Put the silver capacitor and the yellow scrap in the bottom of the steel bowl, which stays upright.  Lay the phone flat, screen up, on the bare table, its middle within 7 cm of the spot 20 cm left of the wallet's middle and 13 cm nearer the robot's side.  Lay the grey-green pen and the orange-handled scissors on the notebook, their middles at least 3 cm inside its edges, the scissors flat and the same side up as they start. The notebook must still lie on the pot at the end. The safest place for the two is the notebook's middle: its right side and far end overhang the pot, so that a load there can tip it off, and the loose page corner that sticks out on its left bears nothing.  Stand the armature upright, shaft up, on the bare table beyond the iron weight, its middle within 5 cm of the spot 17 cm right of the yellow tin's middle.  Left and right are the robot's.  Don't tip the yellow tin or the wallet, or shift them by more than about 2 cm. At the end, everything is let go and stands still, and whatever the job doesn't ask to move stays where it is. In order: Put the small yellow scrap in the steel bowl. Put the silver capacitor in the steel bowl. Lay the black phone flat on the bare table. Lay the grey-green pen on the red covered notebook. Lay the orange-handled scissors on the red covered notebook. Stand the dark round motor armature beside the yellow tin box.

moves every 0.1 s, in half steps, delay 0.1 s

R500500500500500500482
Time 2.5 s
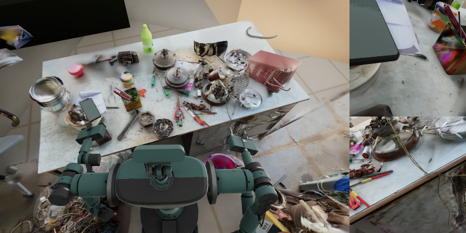C561 R594758371498534594594532490086e587763236 L382757387495535593594471516086e396781266

R499500502502500501482
R499500502502500501494
hold
hold
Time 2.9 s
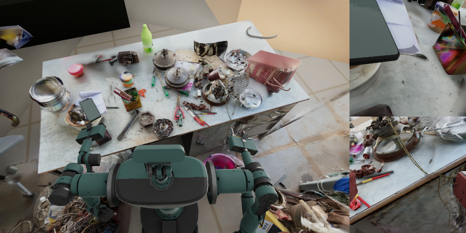C561 R594758371498534594594532491068e587763236 L382758387495535593594471516086e396781266

hold
R493486514500500500472
R487474527498498499472
R474460547498496499486e561564612
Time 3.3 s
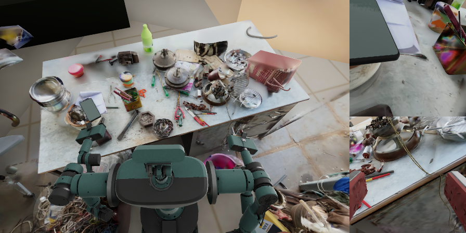C561 R593757372498535594594532490047e588766242 L382758387495535593594471516086e396781266

R465446565499494497500e573572662
R462440573500492493500
R463440571499494494500
R470450557
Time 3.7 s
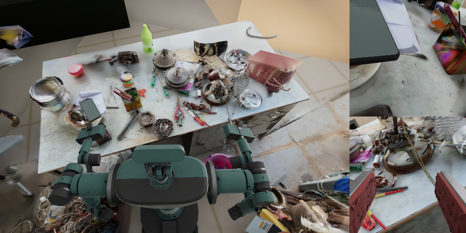C561 R586747386495536593595529494041e597778272 L382758387495535593594471516086e396781266

R479464539501496498500e516498599
R490482520e518496550
R499494504
R500500500
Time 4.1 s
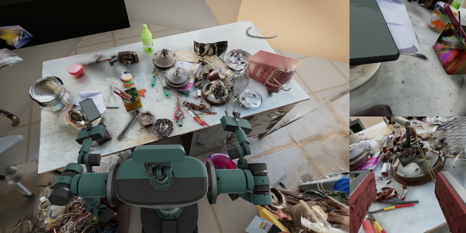C561 R582740393493536593596528496041e599780294 L382758387495535593594471516086e396781266

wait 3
R498502503e498500499
R485506512500498500500e494500506
R467512524498494499500e488500514
R453518536497490498500e485500523
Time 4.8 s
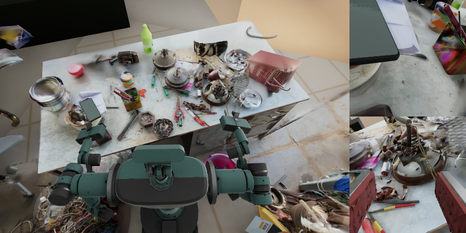C561 R580742394492537593596528497041e598780294 L382758387495535593594471516086e396781266

R437524545498486496500e480498530
R424528551496484495500e475498534
R410532558493482496500e469496544
R396534564494480494500e465492549
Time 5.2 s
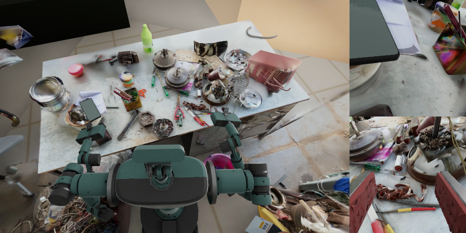C561 R566748404484540590597525506041e594779301 L382758387495535593594471516086e396781266

R388536561496478495500e465490546
R379540562494476494500e462486551
R375540559494476494500e459482555
R370540556494474494500e458478556
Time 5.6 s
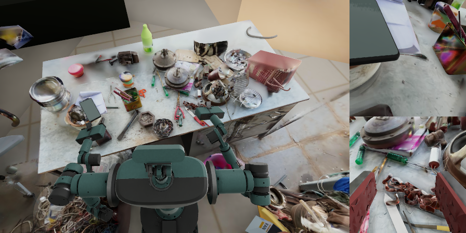C561 R541757418471545584595521522041e586777312 L382758387495535593594471516086e396781266

R368542552495474492500e456474557
R366540548495476492500e453470558
R370540542494476491500e453464558
R379538535494478491500e453462553
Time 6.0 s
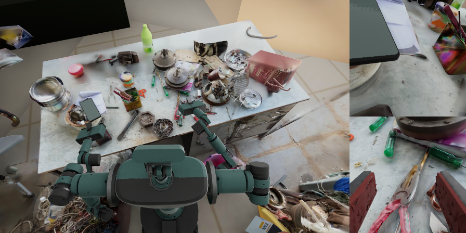C561 R513766429458551576591517539041e576771324 L382758387495535593594471516086e396781266

R387536531497480491500e454460549
R396536528497480491500e456458545
R409536526497482491500e457456544
R420532524498486492500e458454539
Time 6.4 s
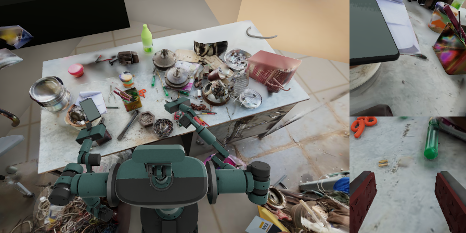C561 R489775436451557566585512552041e567763334 L382758387495535593594471516086e396781266

R434532521498488489500e461456534
R445526522499490490500e460454531
R452520522501492491500e464456526
R464518519499492490500e467458521
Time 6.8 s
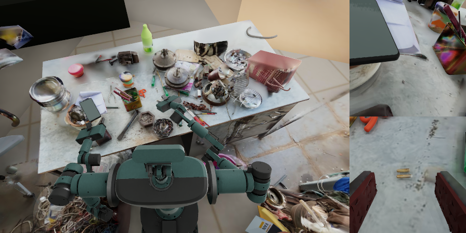C561 R475782440450561562581507559041e559753341 L382758387495535593594471516086e396781266

R474514519501494491500e471462519
R479510517502498494500e476468515
R487508516502498494500e479472510
R492504512e483478508
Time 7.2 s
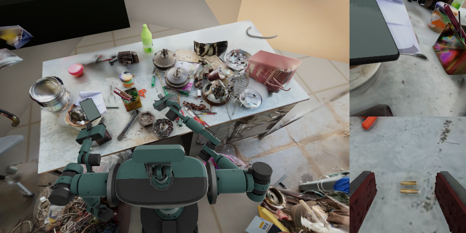C561 R470785444452564560579501562041e553746345 L382758387495535593594471516086e396781266

R495504508499500497500e487484506
R497502505e492488505
Re497496501
hold
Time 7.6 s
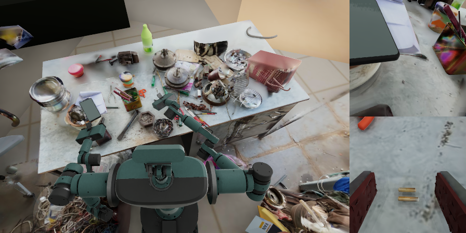C561 R469786446453565560578500562041e551743346 L382758387495535593594471516086e396781266

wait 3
R500502500503498502495
R501506503505496503495
R502510501505496503500
R502508501505498503500
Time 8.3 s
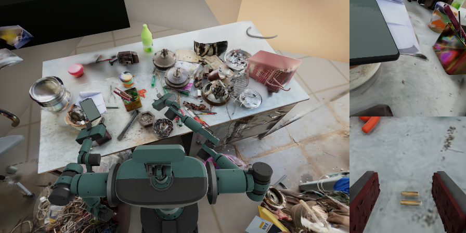C561 R469786446450562561577499564036e552744346 L382758387495535593594471516086e396781266

R502506501e526500512
R500506500502498504500e528496516
R505508503505496503500
R502508504503496502500
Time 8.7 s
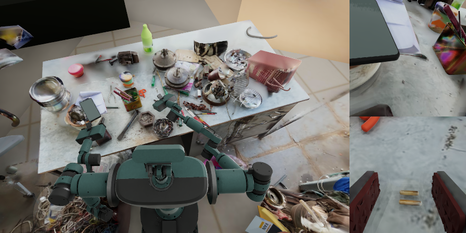C561 R469788446448559562576500565036e555745347 L382758387495535593594471516086e396781266

R501508503503496502500
R500504500e520498510
R500506500502500501500e520494513
R503508502
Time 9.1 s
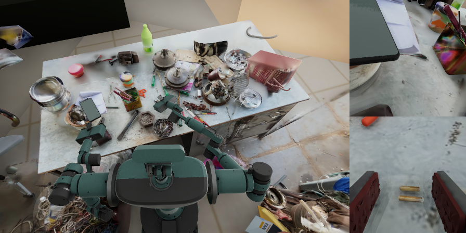C561 R469790446446557561575500566036e558746348 L382758387495535593594471516086e396781266

R502508501
R500506500502500501500
R500506500e512494510
R500508500e513490513
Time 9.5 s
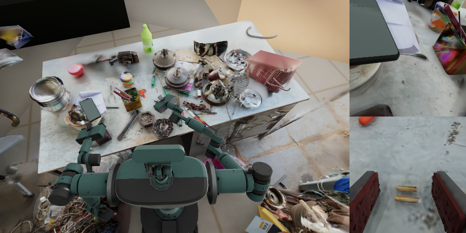C561 R469791446445556562575500566036e559745348 L382758387495535593594471516086e396781266

R502510501
R502506501
R500506500
R500508500
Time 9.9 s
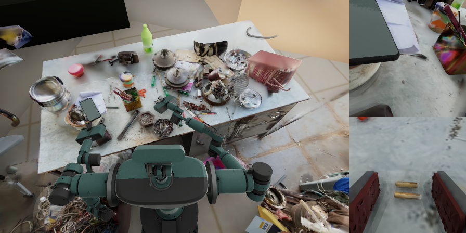C561 R469792447445556562575499566036e560744350 L382757387495535593594471516086e396781266

R500508500
R500500500
R500500500
hold
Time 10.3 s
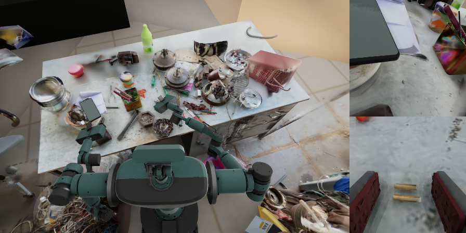C561 R469792447445555562575499566036e559744349 L382757387495535593594471516086e396781266

R501500498
R503498499
hold
R501504498500500500495
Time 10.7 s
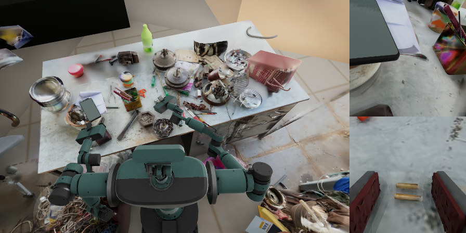C561 R469792447445556562575499567036e560744349 L382757387495535593594471516086e396781266

R502504497500500500495
R503504499500500500494
R502502501500500500494
R500502500500500500494
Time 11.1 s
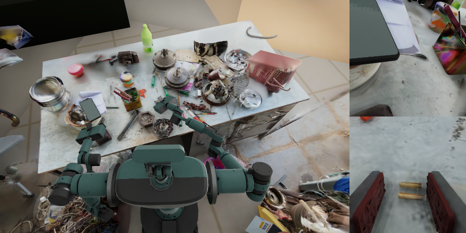C561 R468792446444555562574500567027e560745349 L382757387495535593594471516086e396781266

R502502501500500500494
R503500499500500500494
R503502499498500499494
R502502501498500499494
